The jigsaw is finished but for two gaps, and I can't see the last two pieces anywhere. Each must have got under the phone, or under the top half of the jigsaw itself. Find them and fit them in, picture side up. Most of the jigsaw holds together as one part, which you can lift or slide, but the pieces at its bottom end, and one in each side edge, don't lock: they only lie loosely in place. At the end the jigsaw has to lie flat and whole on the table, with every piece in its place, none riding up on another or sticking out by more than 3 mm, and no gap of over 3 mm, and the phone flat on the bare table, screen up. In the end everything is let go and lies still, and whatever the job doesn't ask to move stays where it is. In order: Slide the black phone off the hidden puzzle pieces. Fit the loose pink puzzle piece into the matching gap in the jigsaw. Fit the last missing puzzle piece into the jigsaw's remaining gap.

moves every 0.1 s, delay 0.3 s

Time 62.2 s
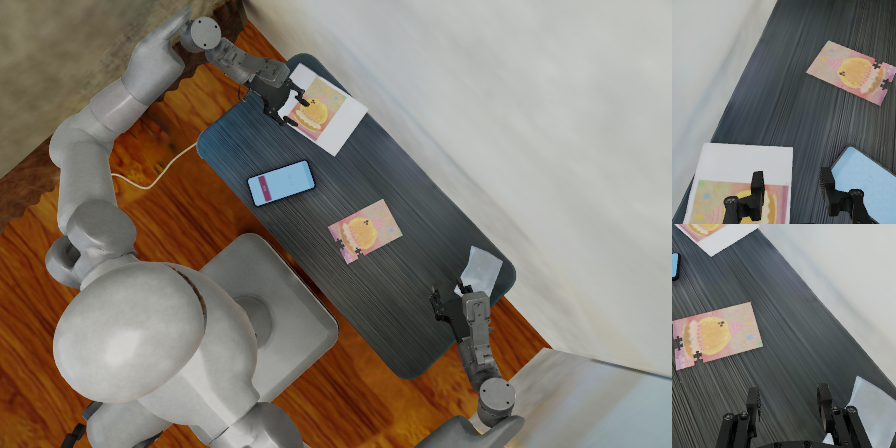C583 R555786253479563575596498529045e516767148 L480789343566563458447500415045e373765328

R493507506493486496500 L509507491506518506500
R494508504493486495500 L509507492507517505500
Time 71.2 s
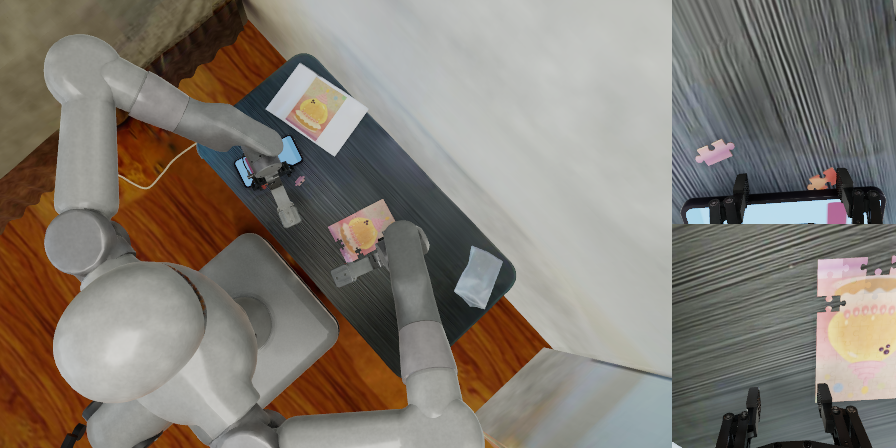C583 R529817270500600500454500589045e535712200 L458831319500600500411500454069e393726339

L494500508
L498497502
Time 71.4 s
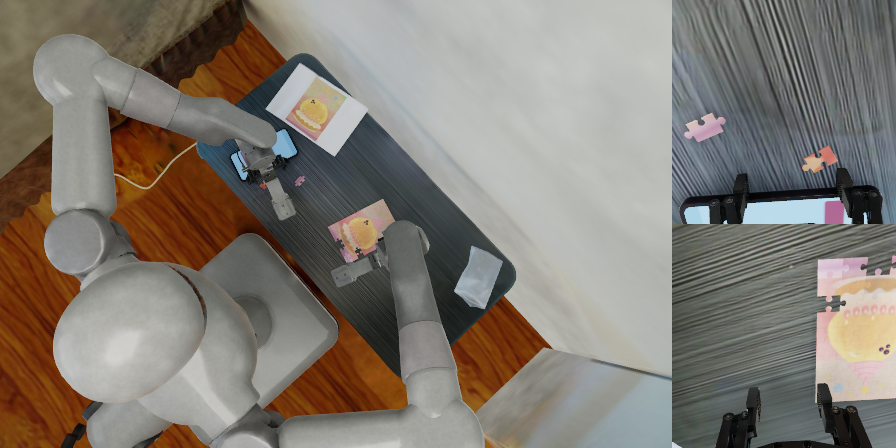C583 R529817270500600500454500589045e535712200 L456831322500600500411500454069e390725339

L501494498
L503483494
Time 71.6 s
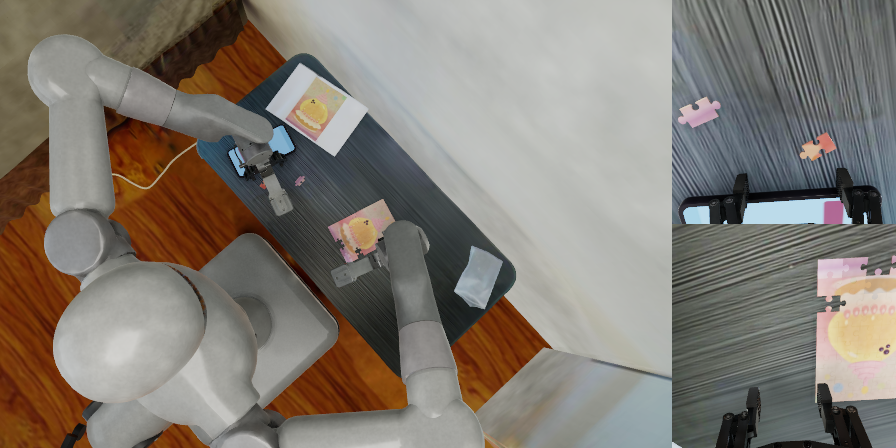C583 R529817270500600500454500589045e535712200 L455832324500600500411500454069e389725339

L504473492
L505481496e495497499
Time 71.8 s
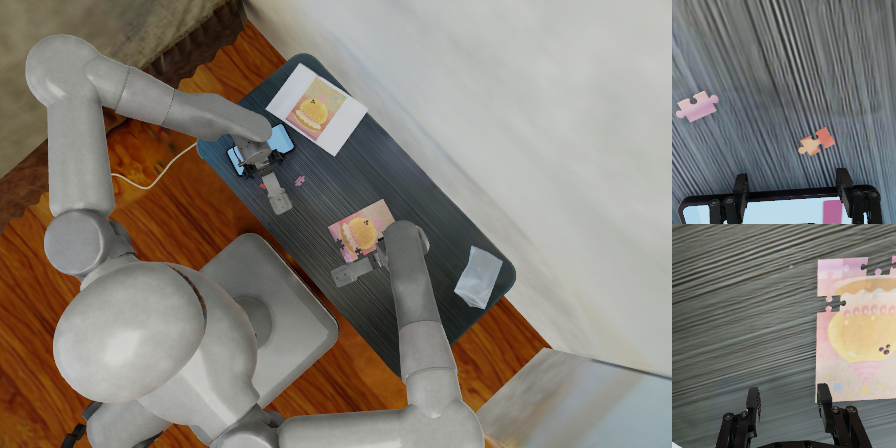C583 R529817270500600500454500589045e535712200 L454831324500600500411500454069e388724339

L503493500e496502500
hold
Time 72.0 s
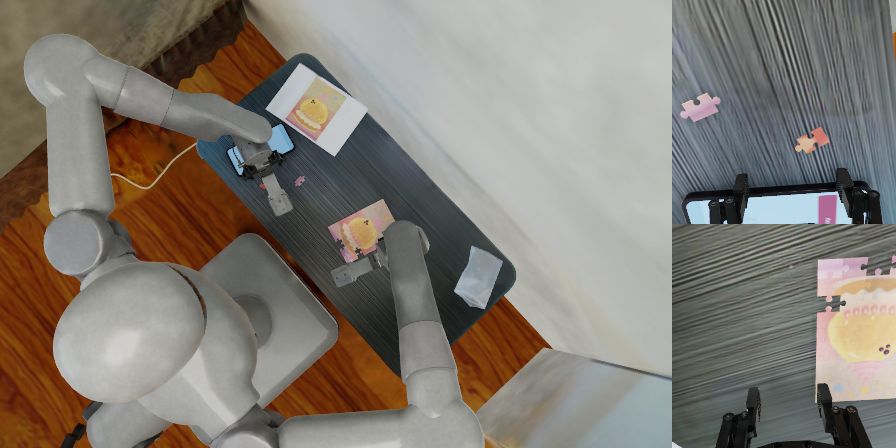C583 R529817270500600500454500589045e535712200 L455826322499600500411499454069e388723339

hold
hold
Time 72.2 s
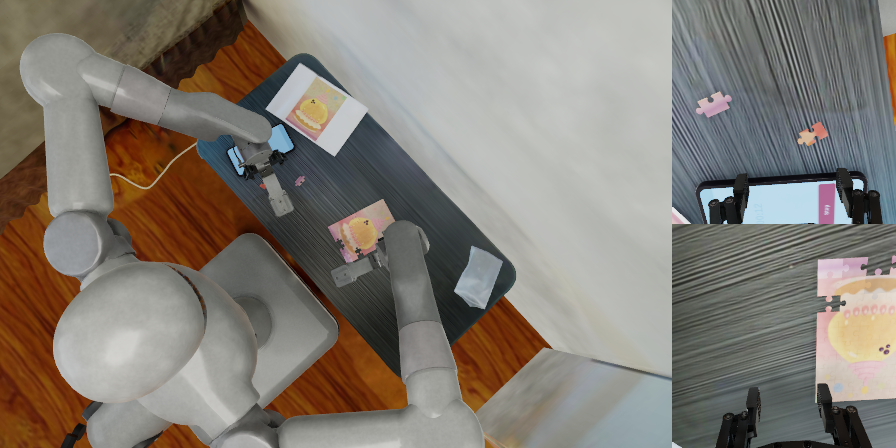C583 R529817270500600500454500589045e535712200 L456824322500600500411500454069e387723339

R507498487500500500526 L499500500500522500460
R515495474500500500526 L499500500500544500460
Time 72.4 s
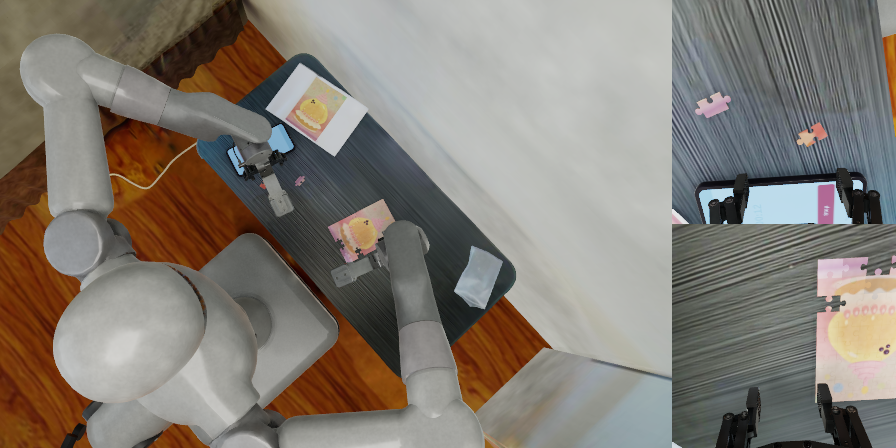C583 R529817270500600500454500589045e535712200 L456824322500600500411500454069e387723339

R512496480500500501518 L499500501501530500464
R512495481 L500500502501525500484
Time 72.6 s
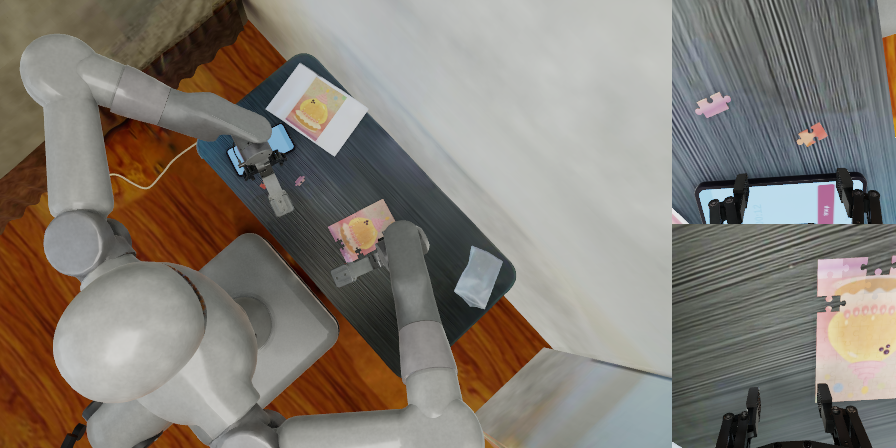C583 R530817269501600500453500588052e535712198 L456824322501600500406500466059e388722339

R516494474 L500500500500534500494
R518494471e503506465 L499499500500534501500
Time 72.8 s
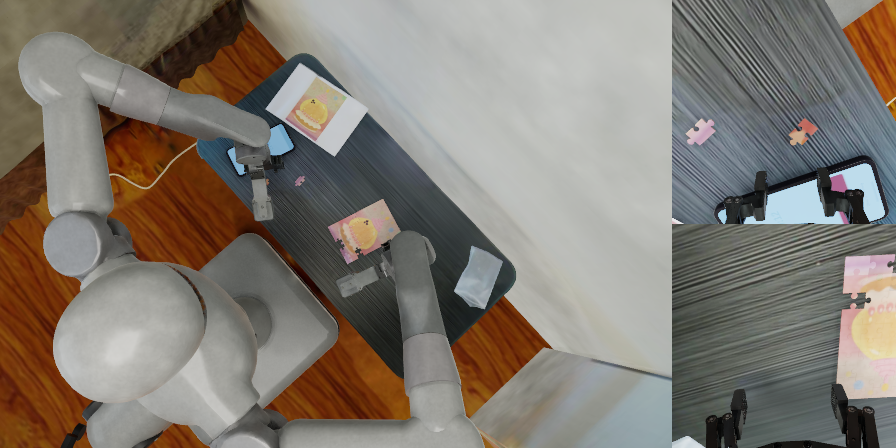C583 R533817264500600500454500589069e535711194 L455824322500600500400500491029e388721339

R516494472e501508465 L498503496501524501500e501505501
R516494471 L498507490501516500500e501509501
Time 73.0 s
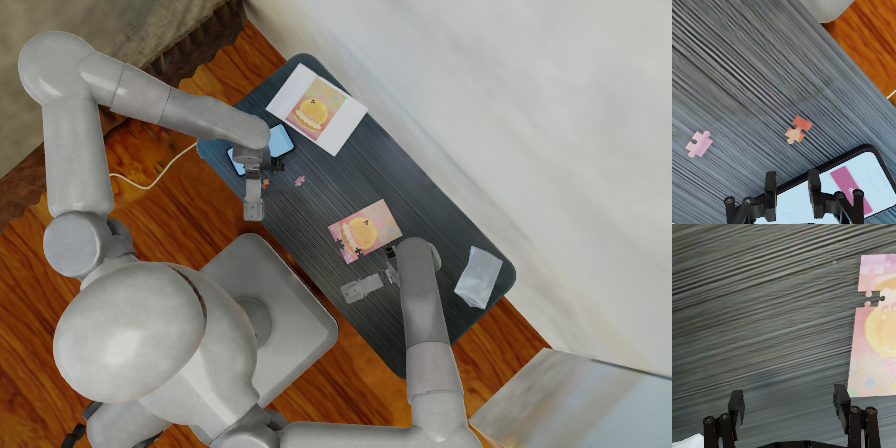C583 R536816259500600500453500588070e536711189 L456824322501600500401501516024e389719338

R516494472 L497509485499512500500
R517494472 L497509486499512500500
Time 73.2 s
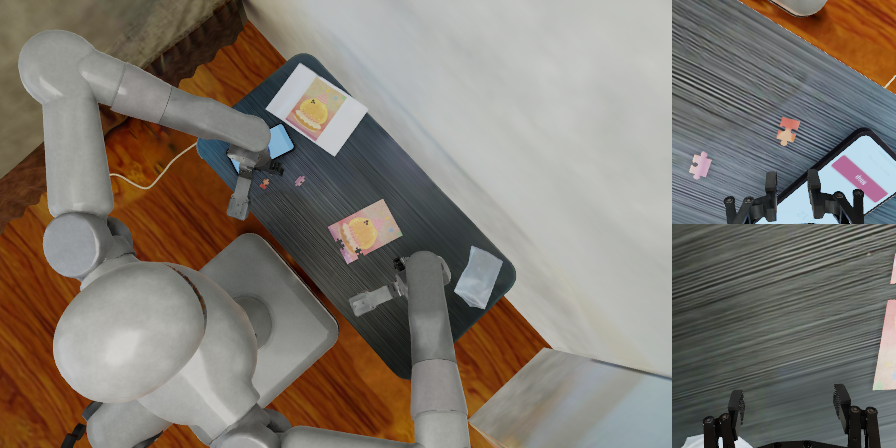C583 R540815253500600500453500588070e536712182 L456824322500600501406500534024e389720338

R517494470 L496510485499514500500
R517494472 L495510486499513501500
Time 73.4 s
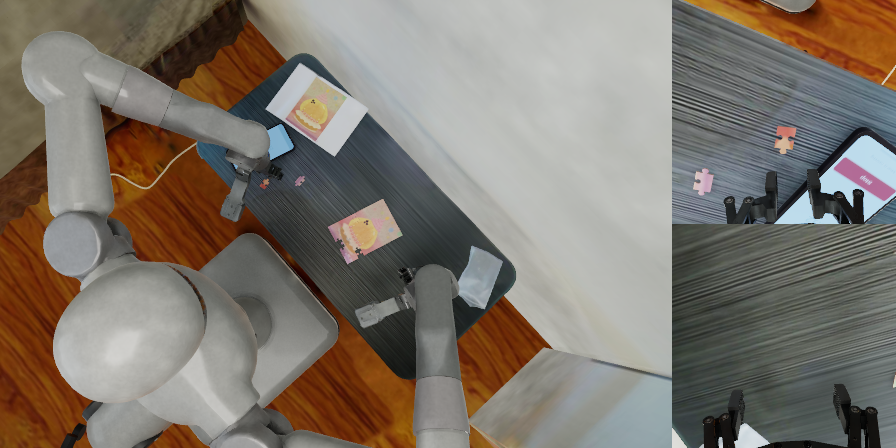C583 R543814247500600500453500588070e536713176 L455826319500600501409500542024e390721339

R516494474e494510472 L497506492500507501500
R514495476e494511474 L499502496e499506501
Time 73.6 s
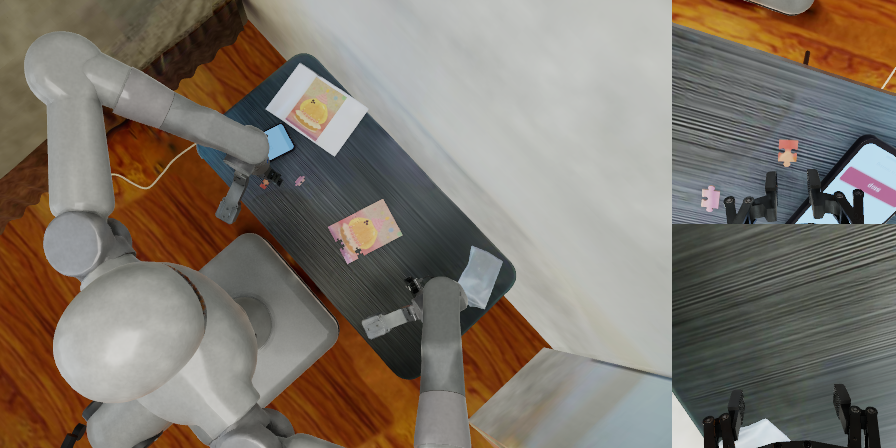C583 R547813241500600500453500588070e535714170 L455828317501600500414501551024e391722339

R511497480 Le497506501
R509497484
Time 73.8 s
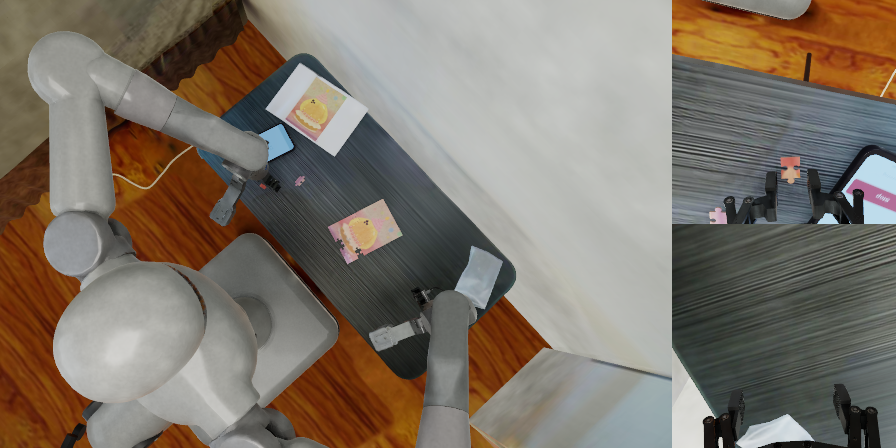C583 R550812236500600500453500588070e534715165 L454829315500600500417500556024e391722339

R508496489
R507497490
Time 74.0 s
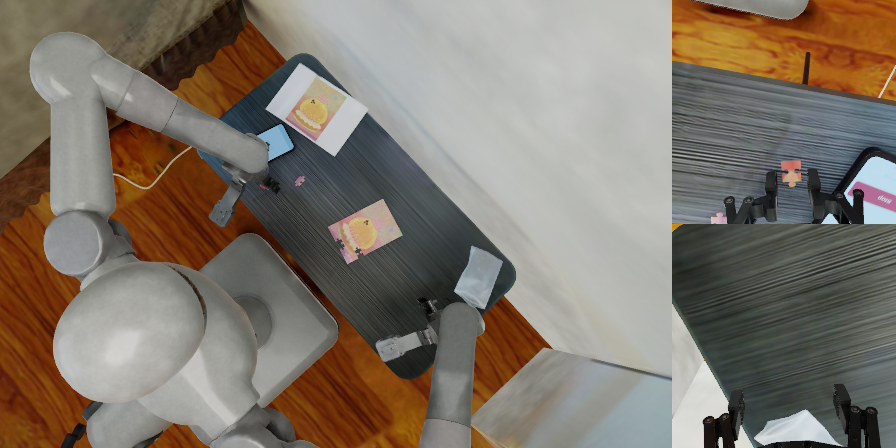C583 R552811232500600500453500588070e533717161 L454829314500600500417500556024e391723339

R506498491
R505498492
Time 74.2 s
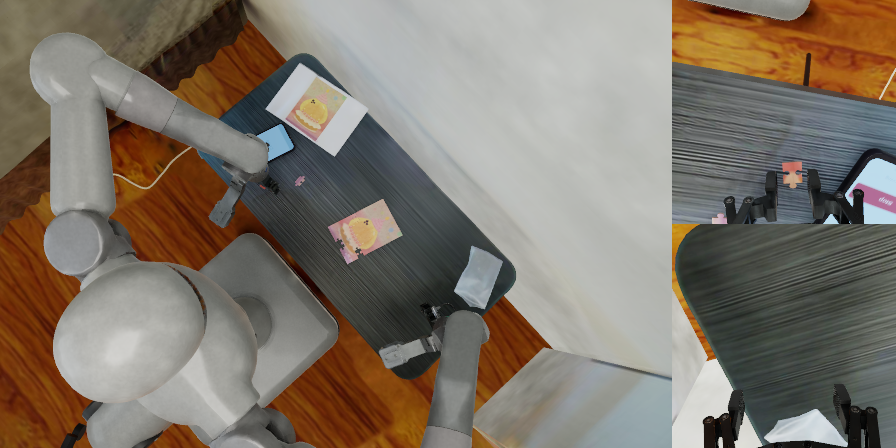C583 R554811230500600500453500588070e532717158 L454829314500600500417500556024e391723339

R505498493
R505498493
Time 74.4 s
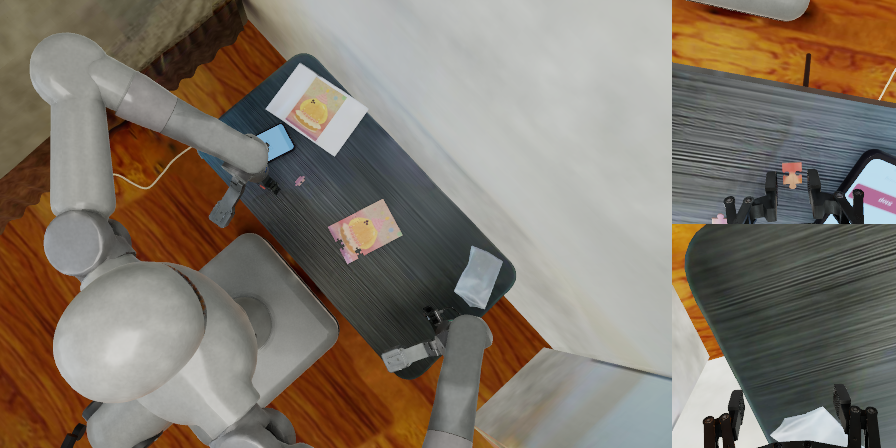C583 R555810228500600500453500588070e531718157 L454829314500600500417500556024e391723339

R504498493
R504498494
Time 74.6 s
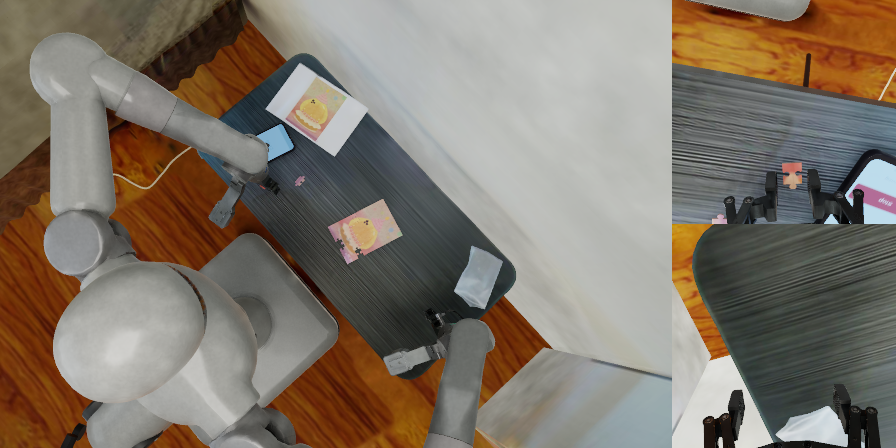C583 R555810227500600500453500588070e531718156 L454829314500600500417500556024e391723339

R503498496
R502499497
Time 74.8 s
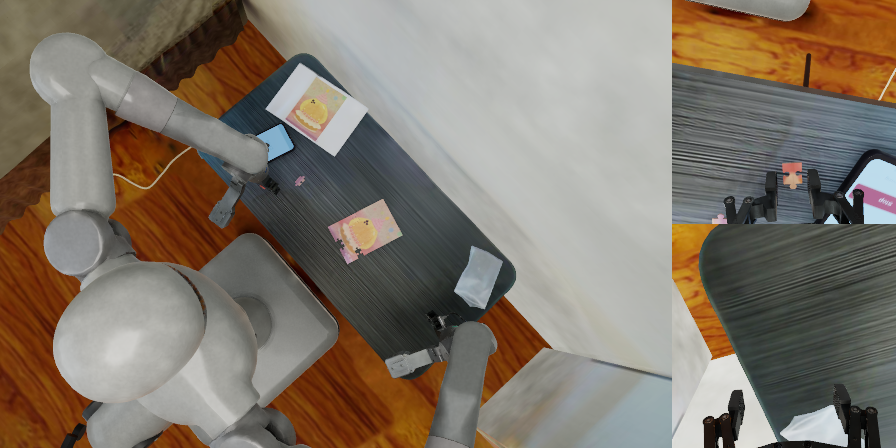C583 R556810225500600500453500588070e530718155 L454829314500600500417500556024e391723339

R501499498
hold
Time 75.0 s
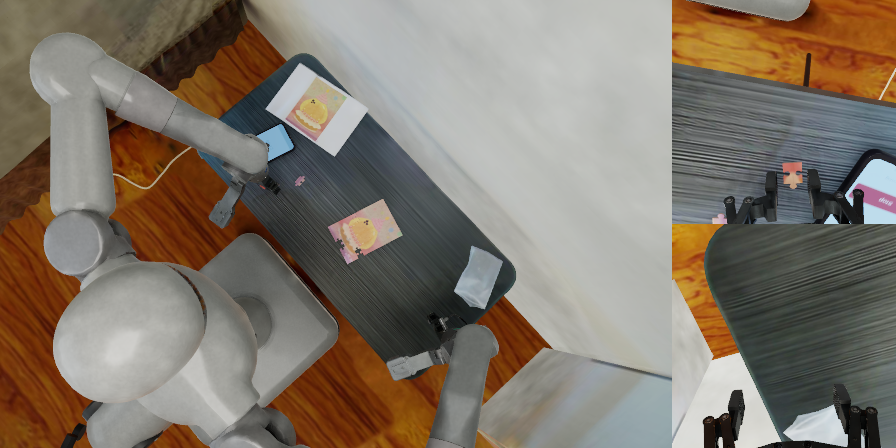C583 R557810225500600500453500588070e530718154 L454829314500600500417500556024e391723339

hold
hold
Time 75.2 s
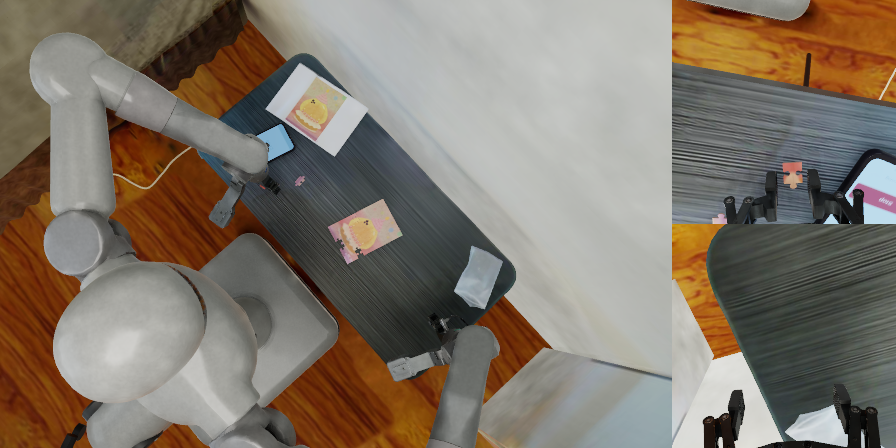C583 R557810224500600500453500588070e530718154 L454829314500600500417500556024e391723339

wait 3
L500503500
L499505500
L499506500
L500506501
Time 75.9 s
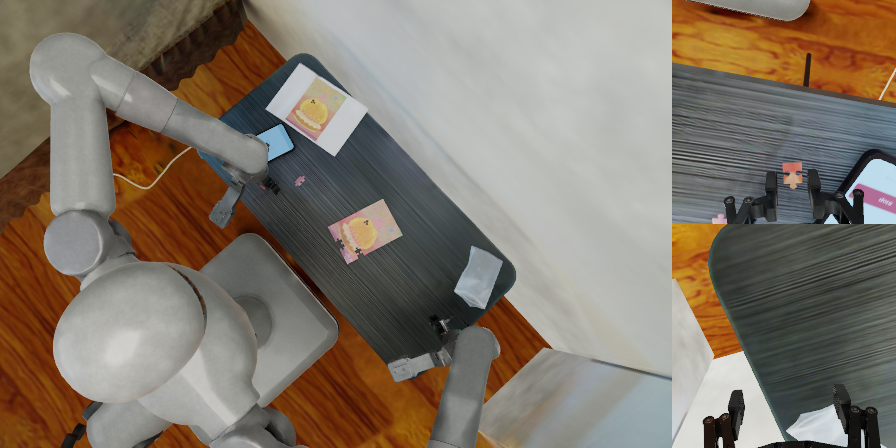C583 R557809224500600500453500588070e530718154 L454830314500600500417500556024e391724339

L500506501
L500505501
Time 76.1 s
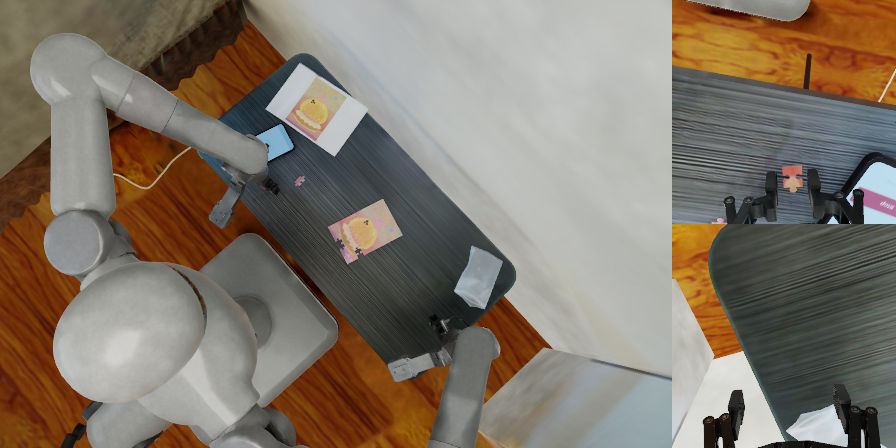C583 R557809224500600500453500588070e530718154 L454831314500600500417500556024e391724339

L500504500
L500502500
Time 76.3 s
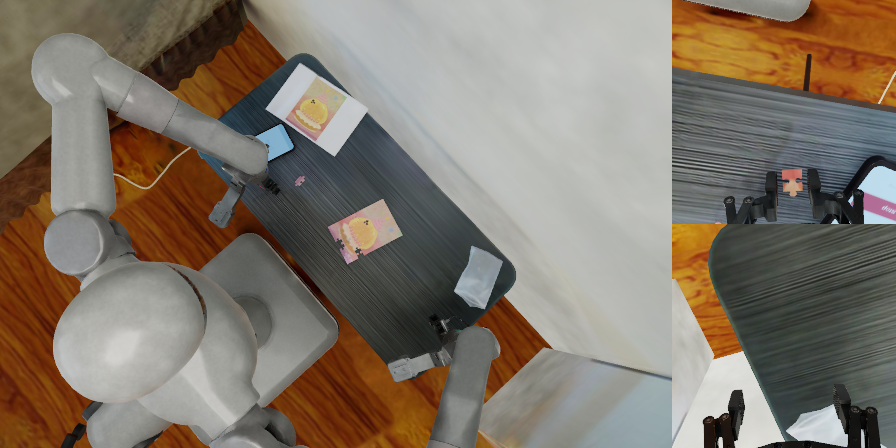C583 R557809224500600500453500588070e530718154 L454832314500600500417500556024e391725339

L500502500
hold
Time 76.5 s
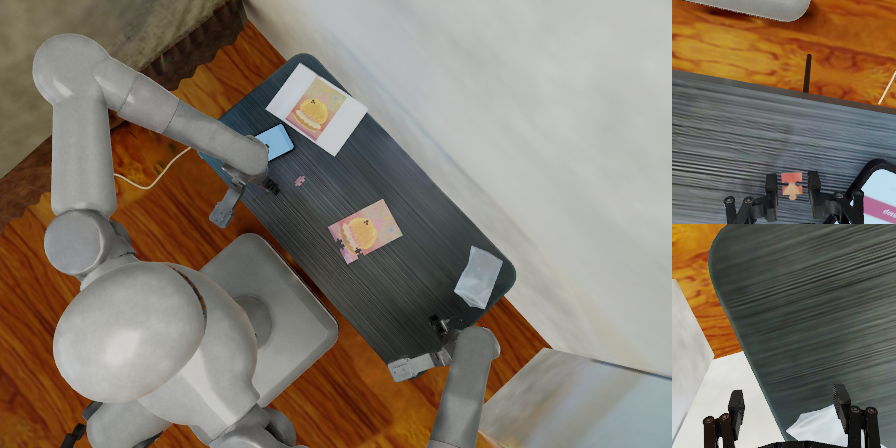C583 R557809224500600500453500588070e530718154 L453832314500600500417500556024e392725339

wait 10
L500502500500500500495
L500502500500500500495
L500501500500500500494
L500501500500500500494
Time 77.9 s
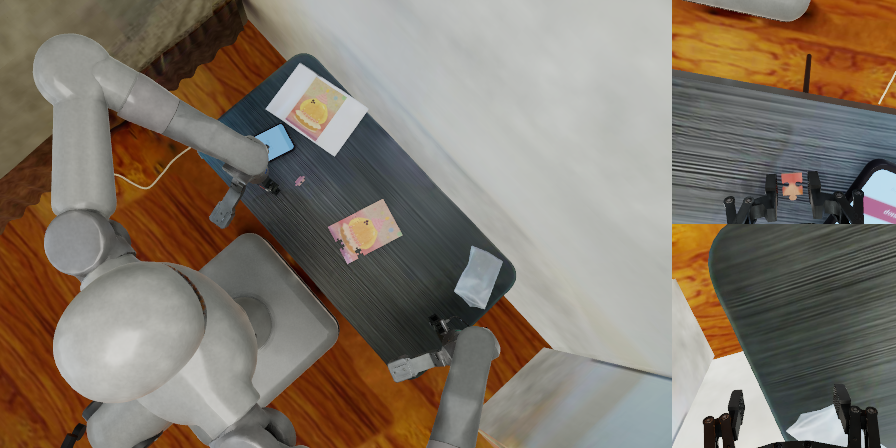C583 R557809224500600500453500588070e530718154 L454832314500600500417500556022e392725339

L500501500500500500494
L500501501500500500494
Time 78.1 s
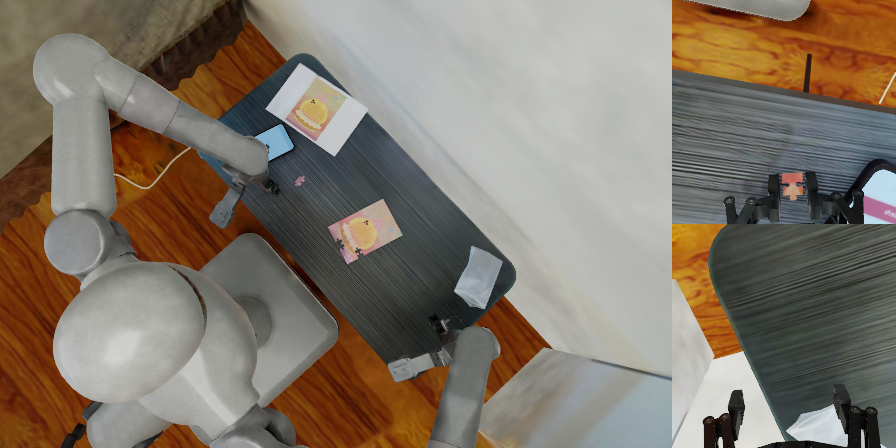C583 R557809224500600500453500588070e530718154 L454832314500600500417500556019e392725339

L500500501500500500495
hold
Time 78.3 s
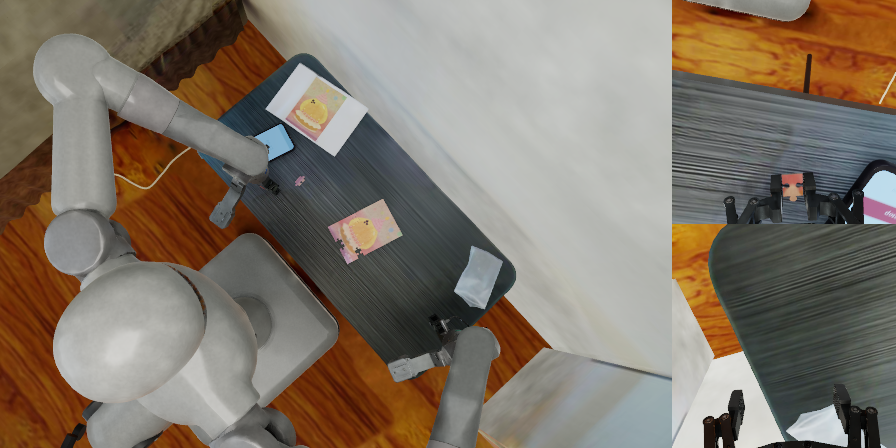C583 R557809224500600500453500588070e530718154 L454833314500600500417500556014e392725339

hold
L500500500500500500507
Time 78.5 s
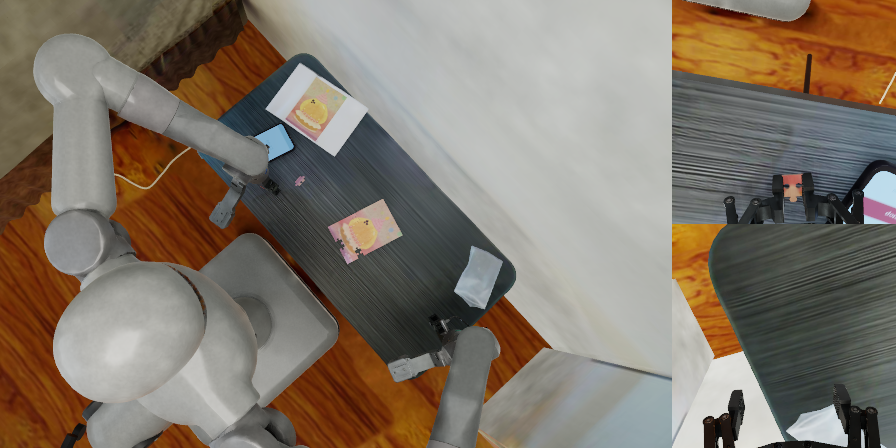C583 R557809224500600500453500588070e530718154 L454833314500600500417500556014e392725339

L500501500
hold
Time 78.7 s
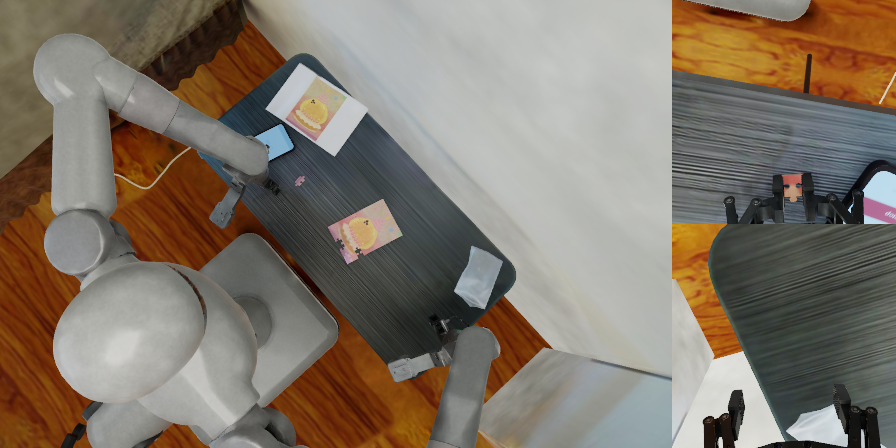C583 R557809224500600500453500588070e530718154 L454833314500600500417500556013e392725339

hold
hold
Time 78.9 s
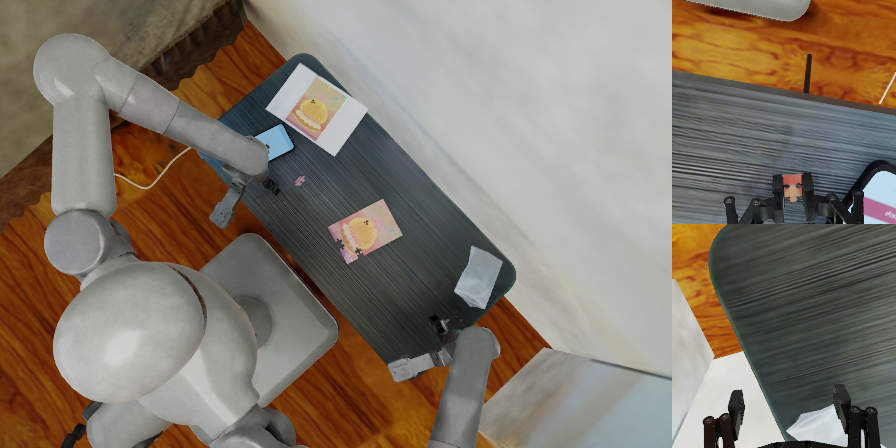C583 R557809224500600500453500588070e530718154 L454833314500600500417500556013e392725339

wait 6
L500495500
L500489500
L512485492500493500500
L524484483500486500500
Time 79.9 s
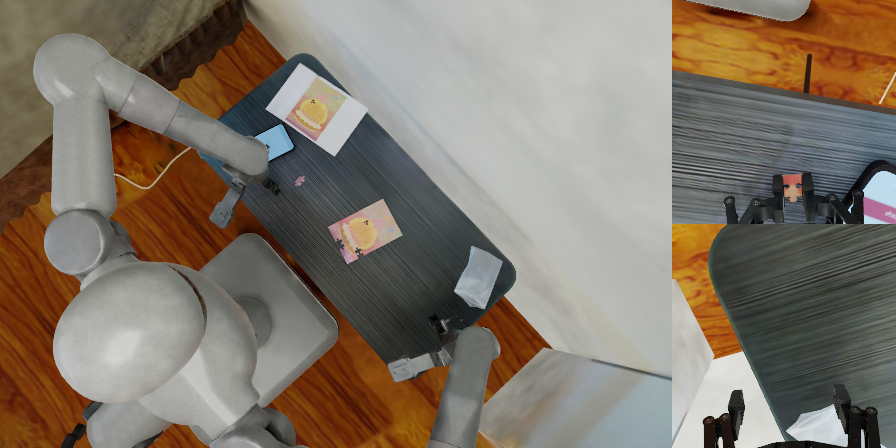C583 R557809224500600500453500588070e530718154 L453832314500600500417500556013e392725339

L521489486500490499500
L521494485500491499500
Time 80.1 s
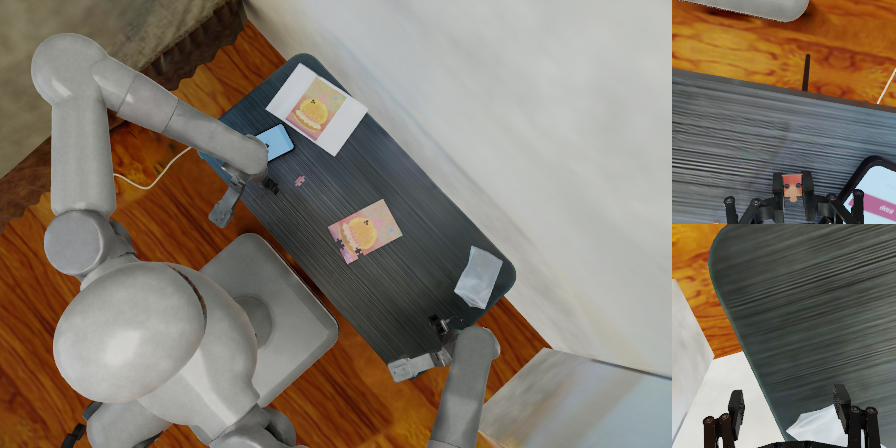C583 R557809224500600500453500588070e530718154 L455830313499600500415499552013e393724339

L525496481500488500500
L527496479500490500500
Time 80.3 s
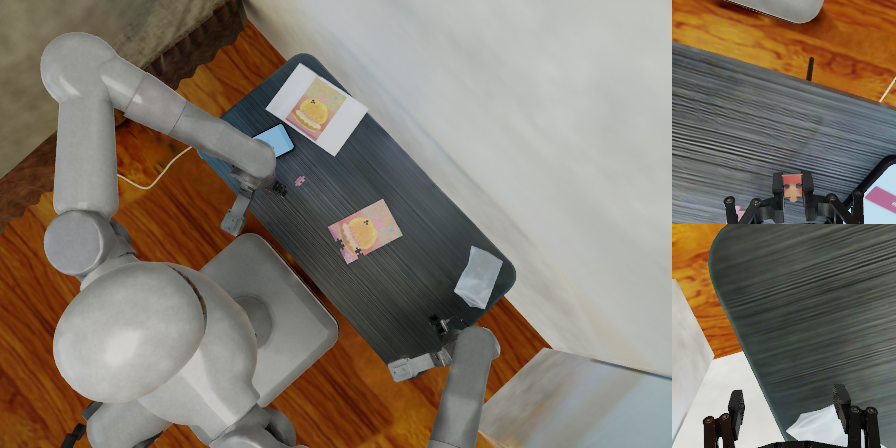C583 R557809224500600500453500588070e530718154 L460827310500600500411500545013e397724339

L527496479499489500500
L529496478499487500500
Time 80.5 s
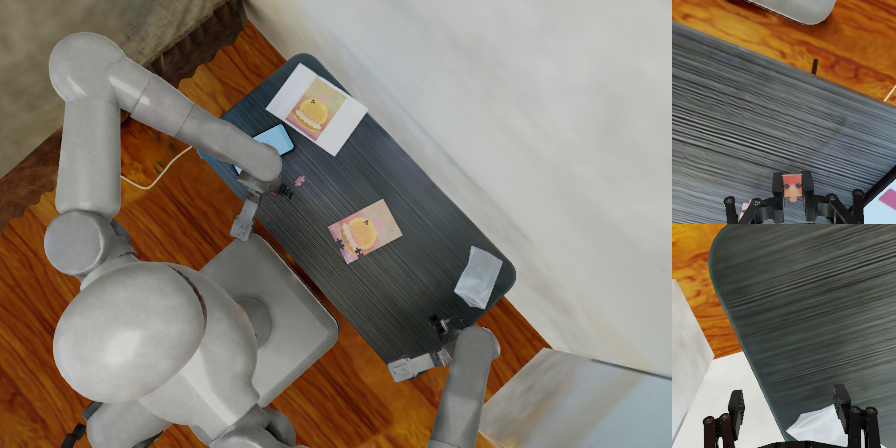C583 R557809224500600500453500588070e530718154 L464827307500600500407500536014e402724339

L527497480500489500500e532498491
L526498479500489500500e532498489
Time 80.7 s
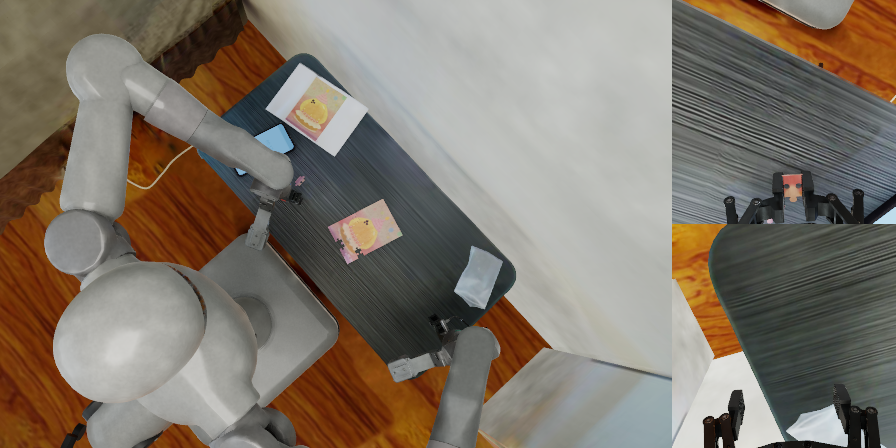C583 R557809224500600500453500588070e530718154 L469826303500600500404500528014e408725338

L529498480501488500500
L527498480500489499500
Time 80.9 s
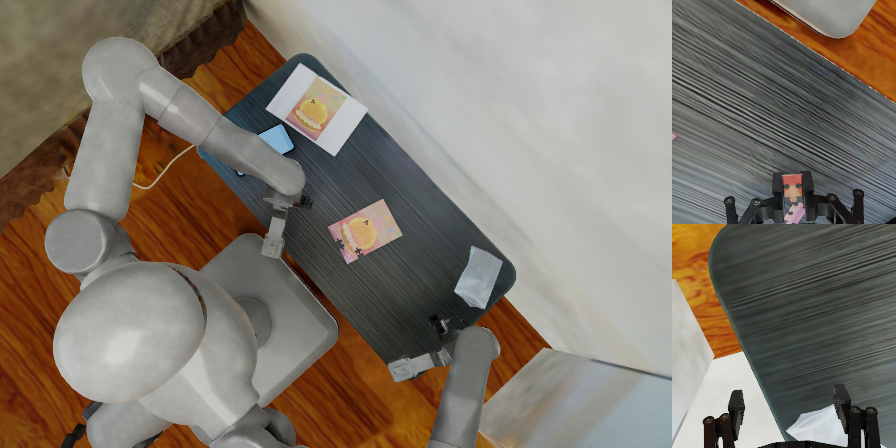C583 R557809224500600500453500588070e530718154 L475826299500600499402500519014e414725336

L526499478499489499500
L528500477499487500500
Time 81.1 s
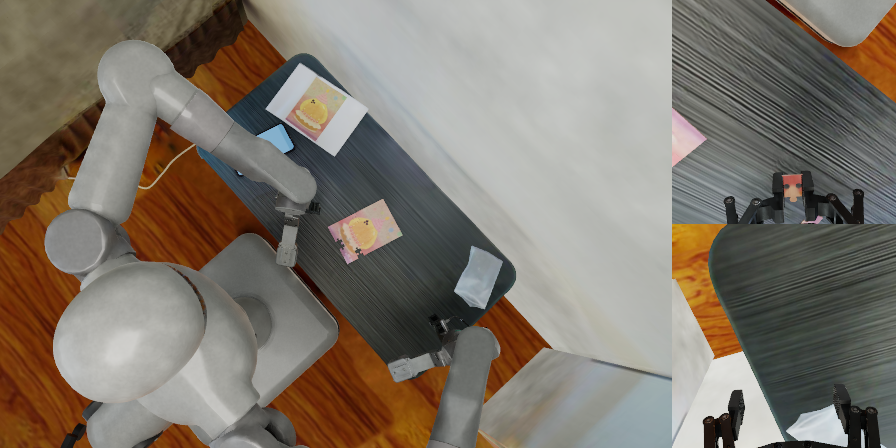C583 R557809224500600500453500588070e530718154 L481825295500600501401500510014e421726334

L527500478499489500500
L527501478499489500500
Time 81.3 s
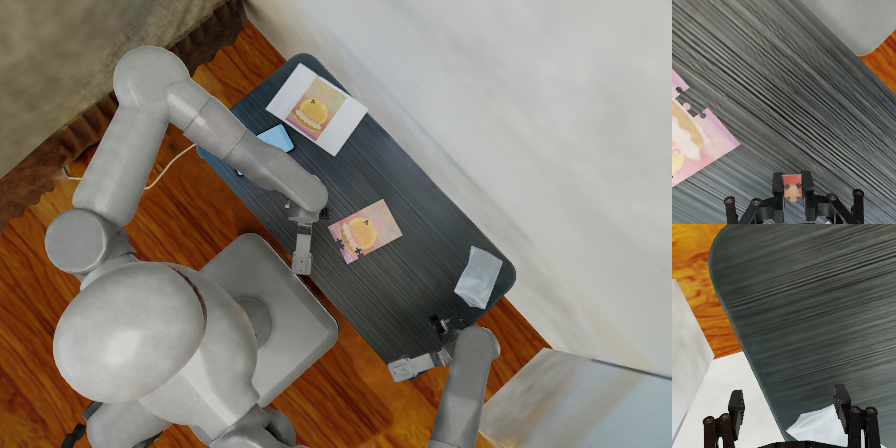C583 R557809224500600500453500588070e530718154 L485825292500600501400500502014e426727331

L528502478500487500500e528507481
L526502478500489500500e526506481
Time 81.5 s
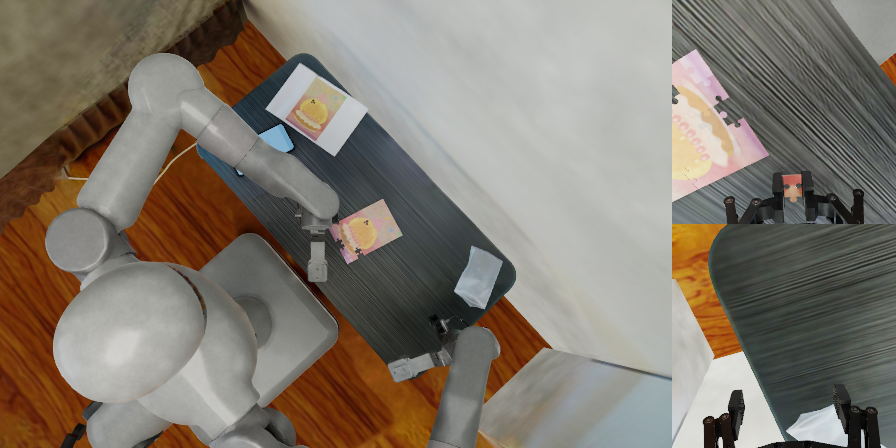C583 R557809224500600500453500588070e530718154 L491825288500600500400500493014e431729329

L525502480500490500500
L524503481499489500500
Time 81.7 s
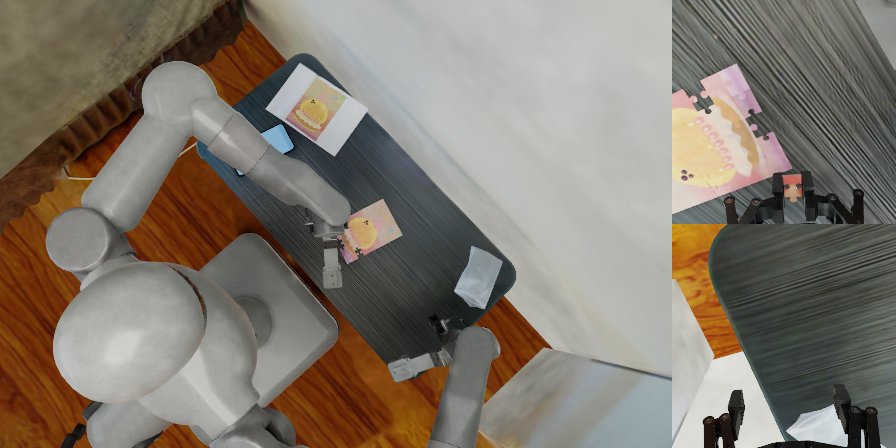C583 R557809224500600500453500588070e530718154 L497826284500600500401500483014e436731325

L521502482499491500500
L516501485499493500500
